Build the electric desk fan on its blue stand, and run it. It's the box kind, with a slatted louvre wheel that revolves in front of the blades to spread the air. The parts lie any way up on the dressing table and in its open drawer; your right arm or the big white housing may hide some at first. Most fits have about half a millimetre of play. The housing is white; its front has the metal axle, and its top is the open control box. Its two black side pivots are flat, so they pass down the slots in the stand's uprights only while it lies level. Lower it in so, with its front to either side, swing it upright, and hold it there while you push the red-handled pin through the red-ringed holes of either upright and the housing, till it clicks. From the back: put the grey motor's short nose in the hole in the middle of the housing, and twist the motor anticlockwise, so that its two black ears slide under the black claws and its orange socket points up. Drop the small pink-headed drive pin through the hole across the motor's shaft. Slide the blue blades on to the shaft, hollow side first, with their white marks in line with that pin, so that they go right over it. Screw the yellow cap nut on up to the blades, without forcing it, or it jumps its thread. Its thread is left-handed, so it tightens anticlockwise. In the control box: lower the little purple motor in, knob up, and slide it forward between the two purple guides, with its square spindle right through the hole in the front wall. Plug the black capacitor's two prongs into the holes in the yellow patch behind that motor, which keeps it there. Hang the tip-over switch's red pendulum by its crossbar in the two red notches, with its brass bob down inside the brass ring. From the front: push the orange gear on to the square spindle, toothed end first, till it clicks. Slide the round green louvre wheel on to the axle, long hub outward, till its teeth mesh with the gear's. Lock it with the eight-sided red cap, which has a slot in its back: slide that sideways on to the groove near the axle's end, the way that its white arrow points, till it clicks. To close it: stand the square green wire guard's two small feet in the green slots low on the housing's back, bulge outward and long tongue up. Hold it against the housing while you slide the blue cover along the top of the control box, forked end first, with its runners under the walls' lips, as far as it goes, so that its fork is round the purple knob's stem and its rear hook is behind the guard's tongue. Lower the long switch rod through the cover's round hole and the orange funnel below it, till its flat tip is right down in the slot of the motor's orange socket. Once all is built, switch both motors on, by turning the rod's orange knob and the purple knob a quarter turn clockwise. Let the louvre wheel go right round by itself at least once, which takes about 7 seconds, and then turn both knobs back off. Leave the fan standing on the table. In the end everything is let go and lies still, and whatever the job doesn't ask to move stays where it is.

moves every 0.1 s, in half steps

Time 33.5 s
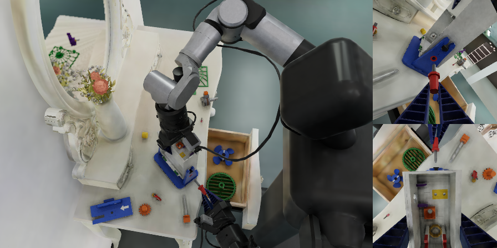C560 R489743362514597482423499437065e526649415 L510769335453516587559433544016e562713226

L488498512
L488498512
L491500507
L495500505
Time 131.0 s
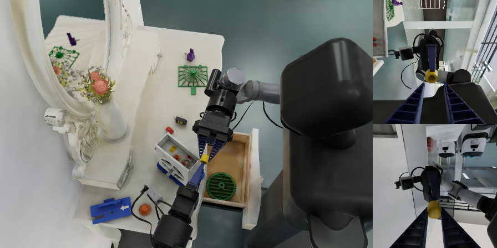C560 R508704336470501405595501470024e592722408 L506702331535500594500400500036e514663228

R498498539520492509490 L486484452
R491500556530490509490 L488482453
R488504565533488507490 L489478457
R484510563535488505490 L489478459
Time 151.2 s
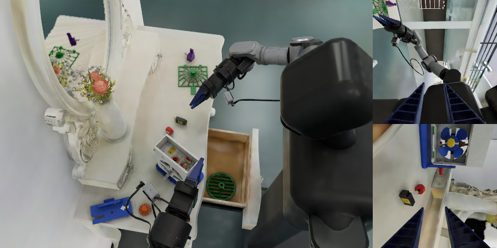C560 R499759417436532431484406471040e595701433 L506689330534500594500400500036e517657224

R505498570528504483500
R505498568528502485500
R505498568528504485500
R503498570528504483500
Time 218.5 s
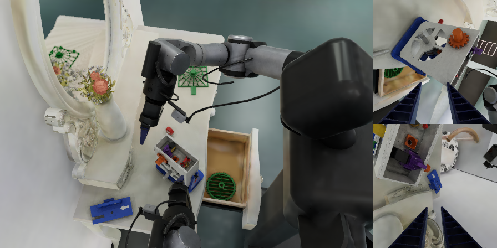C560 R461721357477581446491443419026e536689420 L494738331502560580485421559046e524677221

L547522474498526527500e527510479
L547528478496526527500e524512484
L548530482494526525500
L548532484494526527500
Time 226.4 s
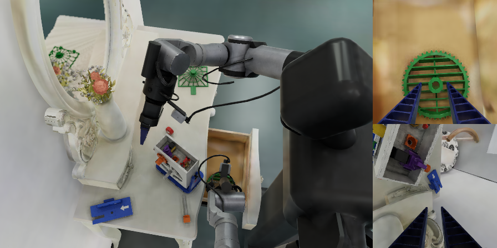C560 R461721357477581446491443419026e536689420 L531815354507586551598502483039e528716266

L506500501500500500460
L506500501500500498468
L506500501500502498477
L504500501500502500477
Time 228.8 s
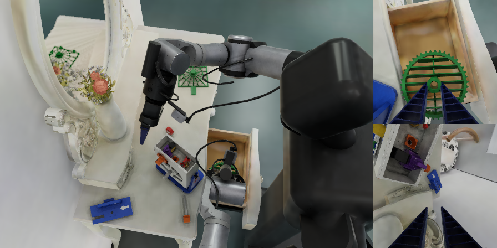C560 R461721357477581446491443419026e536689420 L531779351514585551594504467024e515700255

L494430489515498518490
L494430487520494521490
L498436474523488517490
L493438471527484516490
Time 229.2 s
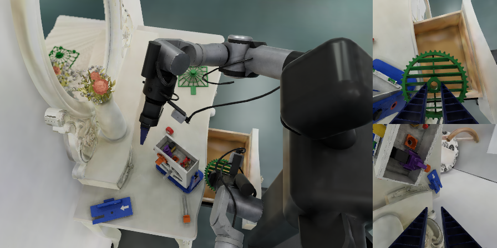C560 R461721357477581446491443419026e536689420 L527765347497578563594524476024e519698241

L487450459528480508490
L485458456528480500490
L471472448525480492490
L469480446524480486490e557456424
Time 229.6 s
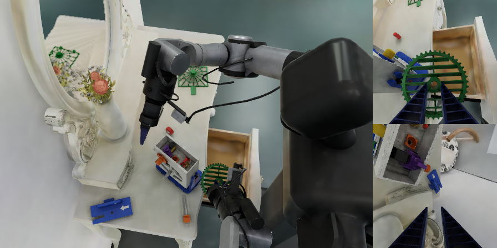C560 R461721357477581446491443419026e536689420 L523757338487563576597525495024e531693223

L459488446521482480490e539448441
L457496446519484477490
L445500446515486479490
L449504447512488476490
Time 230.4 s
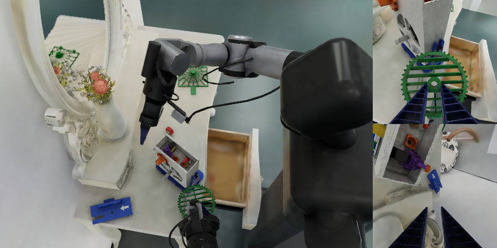C560 R461721357477581446491443419026e536689420 L502757319493552585598488515024e521666221

L435518474492500489490
L432522478489502492490
L430522491482506499490e466490542
L431524497478508501490
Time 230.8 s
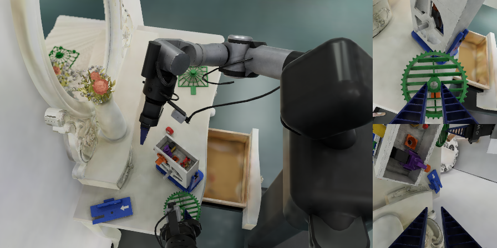C560 R461721357477581446491443419026e536689420 L490762315499561579598484514024e512662231

L429522511475510506490
L431524513471512511490
L434524521470514515490
L436526520470514515490
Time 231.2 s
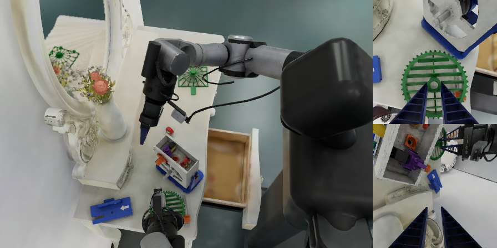C560 R461721357477581446491443419026e536689420 L478768317501575566599491509024e506661242

L462514514483510509490
L470514513487508508490
L470524513482508511490
L471520519483508511490
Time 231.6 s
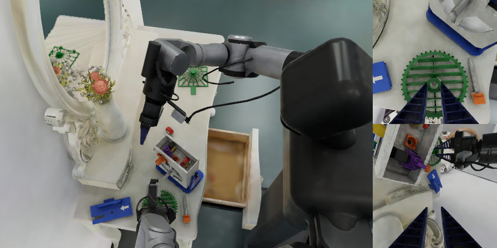C560 R461721357477581446491443419026e536689420 L470773321499585553600500502024e502663253

L480510511491504506490
L490512504
L496518499
L500520498e505530491
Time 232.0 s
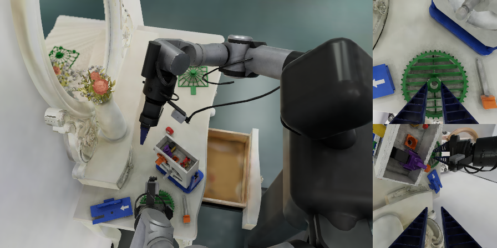C560 R461721357477581446491443419026e536689420 L468776322498586551600502501024e501665256

L500516500e506530487
L498512502
L498514500
L500516500
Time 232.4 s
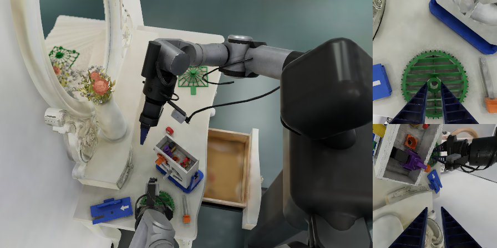C560 R461721357477581446491443419026e536689420 L468779322498586551600502501024e502670255

L500512500
L500504500e505514491
Le504512489
hold
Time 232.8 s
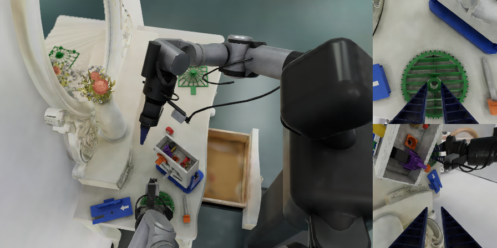C560 R461721357477581446491443419026e536689420 L468780322498586551600502501024e503672254

hold
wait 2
L500500498500502500524
L500500500500502500524
L498500500500500500519
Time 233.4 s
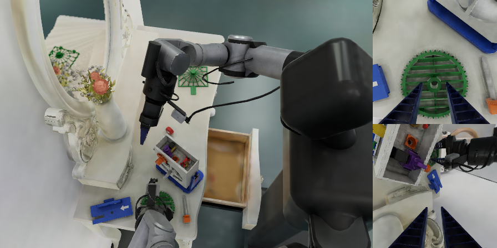C560 R461721357477581446491443419026e536689420 L468780322499586551600502500045e503672254

hold
hold
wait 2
L500484490
L503466479
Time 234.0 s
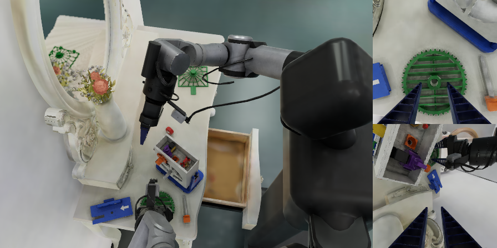C560 R461721357477581446491443419026e536689420 L468778321498586551600502500047e503671252

L504464477504490501500
L511474482509480503500
L516486487511474504500e513480457
L513492494513470504500e510480472
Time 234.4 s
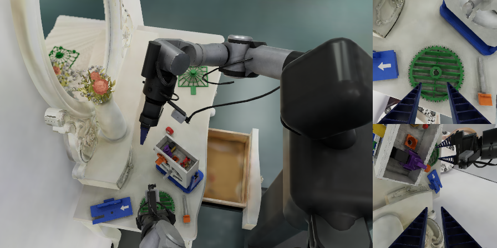C560 R461721357477581446491443419026e536689420 L469773317487582555598504518047e505665244

L518494499517468503500
L513494492520472499500
L509498493512486498500
L505502495
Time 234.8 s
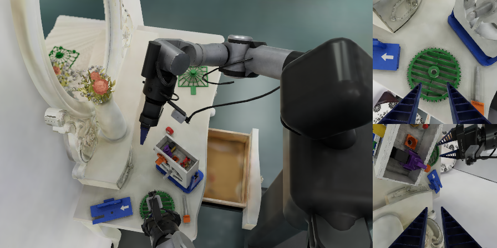C560 R461721357477581446491443419026e536689420 L471772316478576561594501533047e506664241

hold
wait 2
L502496500504490501500
L502492500507478503500
L510496496505472503500
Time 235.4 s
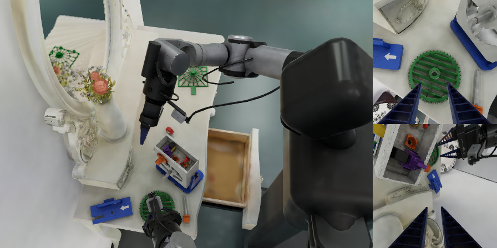C560 R461721357477581446491443419026e536689420 L470771317472573563592500540047e507664239

L513500492505468505500
L518504487507468503500e518526471
L521504493508474501500e521534468
L508500501506484501500
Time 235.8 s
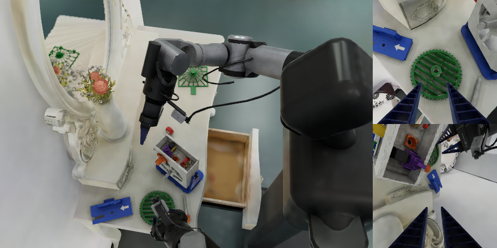C560 R461721357477581446491443419026e536689420 L473771315458569559582501558047e510668235

L507500503
hold
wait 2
L491512509
L485524521500502500500
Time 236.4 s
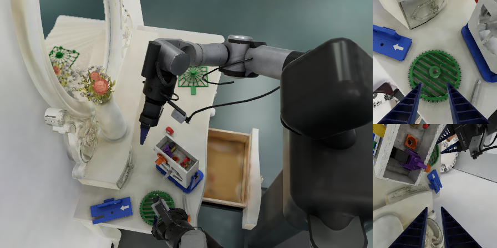C560 R461721357477581446491443419026e536689420 L472773317458569559581500559047e510670235

L490518514
L489514510e508528497
L490518514e510536498
L490518516
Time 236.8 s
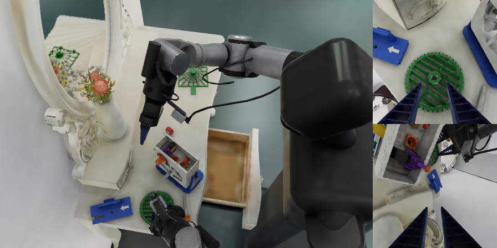C560 R461721357477581446491443419026e536689420 L470776320458569559581500558047e510676237

L493510507
L495508505
L495512507
L495512509e506522501
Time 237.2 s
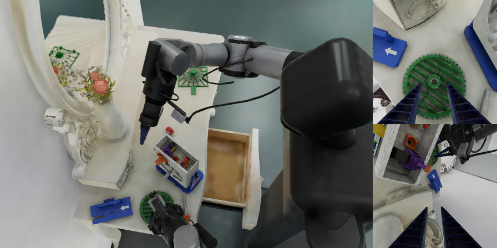C560 R461721357477581446491443419026e536689420 L469778321458569559582500558047e510678239

L493512507e506522501
L493510509
L495510507
L498506502
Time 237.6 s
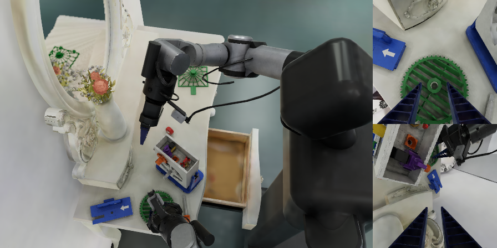C560 R461721357477581446491443419026e536689420 L468780323458569559581500558047e511681239

hold
hold
hold
L500500502500500502460
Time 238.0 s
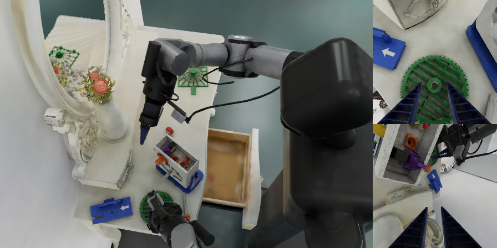C560 R461721357477581446491443419026e536689420 L468780323458569559581500558040e511681239

L500500502500500502460
L500500500500500500468
L502500502500502500476
L502500502500502500476
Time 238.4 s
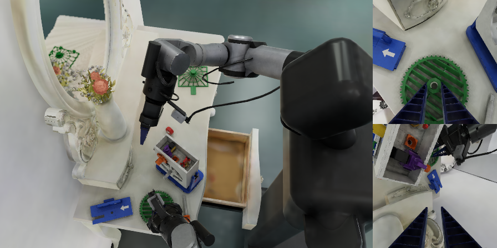C560 R461721357477581446491443419026e536689420 L468780323457569559581501558025e511681239

L500500500500500500476
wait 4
L500482500
L500462500
L500456502505498491490
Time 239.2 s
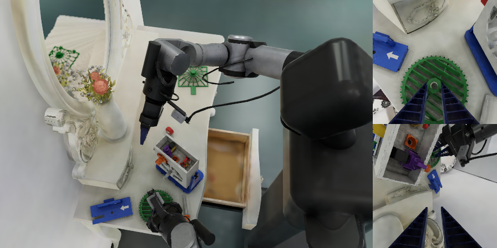C560 R461721357477581446491443419026e536689420 L468776322457569559581500558025e510678238

L503462504509494480490
L499472504510490476490
L499480504512488472490
L496484501513486470490e496480503
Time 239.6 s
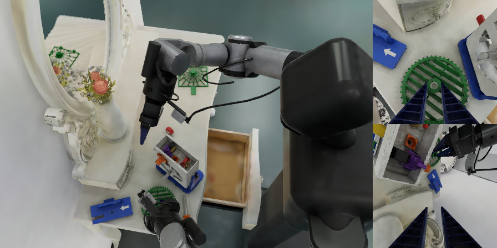C560 R461721357477581446491443419026e536689420 L469770324468571562573477564025e508670239

L493484497514486471490e495480505
L494484501514486471490
L496486499512486472490
L496484503512486472490
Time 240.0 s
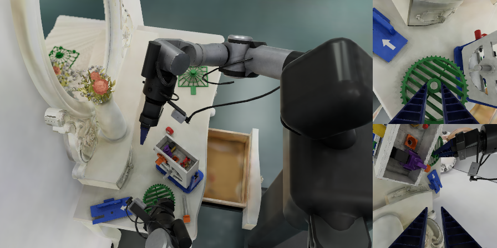C560 R461721357477581446491443419026e536689420 L469767324477571567558455568025e506665241

L496486501512486472490
L494486501514488471490
L496486501513488470490
L496486501512486472490
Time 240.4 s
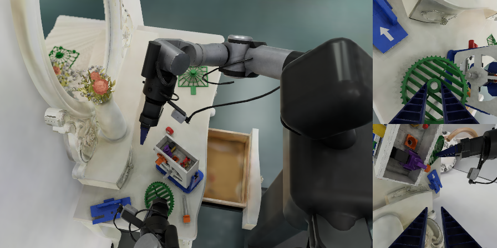C560 R461721357477581446491443419026e536689420 L468764324485569571540439568025e505663244

L496486503514486471490
L499488504513486470490
L496490503511486470490
L497490505513488470490
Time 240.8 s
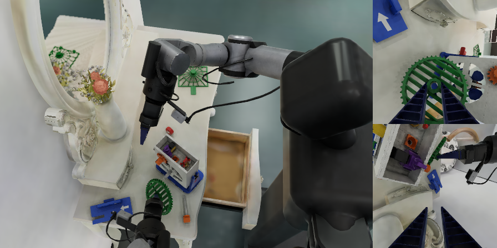C560 R461721357477581446491443419026e536689420 L468761326493563577514424563025e505666245

L495490505514488471490
L495492507512486472490e504532499
L495494509513486470490e506538497
L494494513515484469490
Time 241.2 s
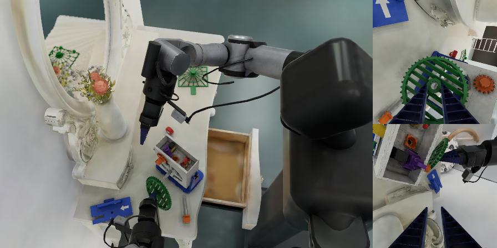C560 R461721357477581446491443419026e536689420 L468759328499556583489417555025e505672247

L492500511514486471490
L494500513514486471490
L492500511513486470490
L499500516512488472490e511546506
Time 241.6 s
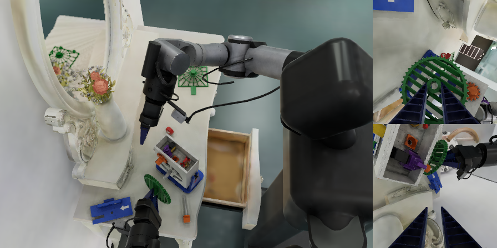C560 R461721357477581446491443419026e536689420 L467759331502548588465418545025e506680250

L501502520510488476490e514542500
L506496523508490489490
L511498518
L513496516
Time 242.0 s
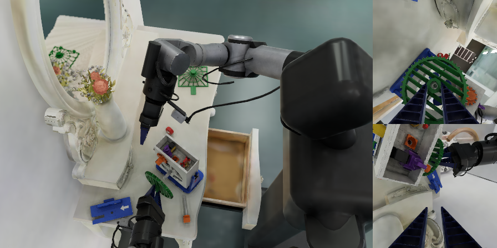C560 R461721357477581446491443419026e536689420 L469760334501544590457419540025e507684249

L510496515
L508496513
L508496513e505510495
L508496513e507510493
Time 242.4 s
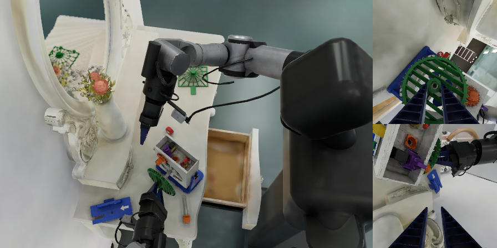C560 R461721357477581446491443419026e536689420 L470759337501545590457419541025e508684249

L506496509
L505498503
hold
hold
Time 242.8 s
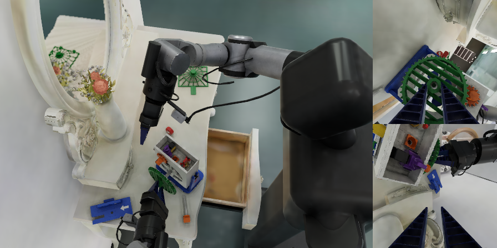C560 R461721357477581446491443419026e536689420 L471759338501544590457419540025e508685248

hold
L501504504504500497490
L503508508507500495490
L505506507505500495490
L503502508
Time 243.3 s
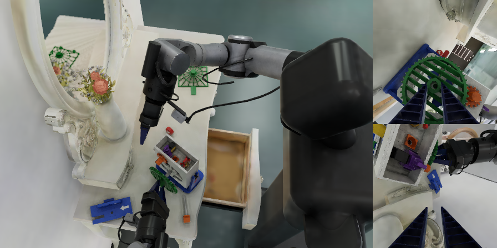C560 R461721357477581446491443419026e536689420 L472760339502541591455419538025e509687250

L506498511
L508498513
L507498507
L507498505
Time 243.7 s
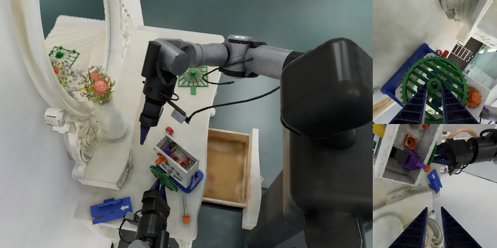C560 R461721357477581446491443419026e536689420 L472760340502541591454419537025e509687250

L505498503
L505500503
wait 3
L508500511
L515500518
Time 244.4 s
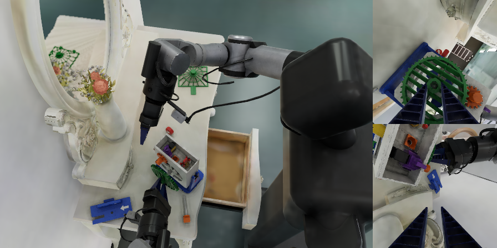C560 R461721357477581446491443419026e536689420 L474760341502541591455419537025e509687250

L517500520
L515500516
L510500513
L507500507
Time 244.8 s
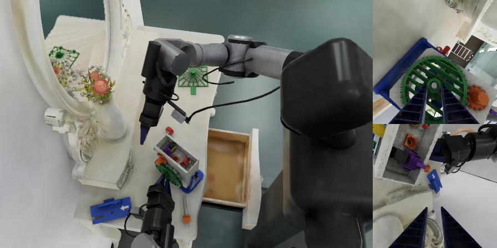C560 R461721357477581446491443419026e536689420 L476760345502541591455419537025e509687249

L505500503498500498490
L505500505
L505500505500500502490
L503500504505500505490
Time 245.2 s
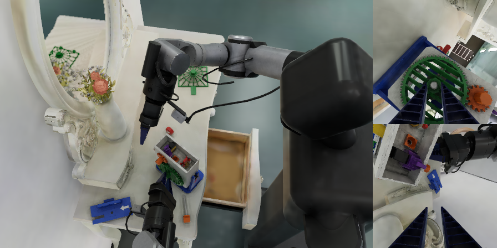C560 R461721357477581446491443419026e536689420 L477760346502541591455419537025e508686249

L502500502500500500490
L503500504495500495490
L505500505
L505500503502500502490
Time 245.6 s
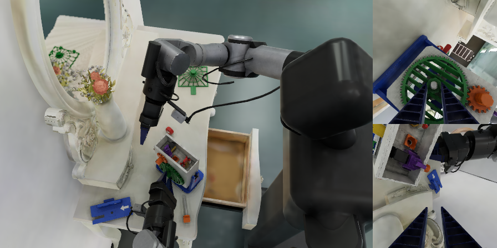C560 R461721357477581446491443419026e536689420 L478760346503542591455420538025e508686250

hold
hold
hold
hold
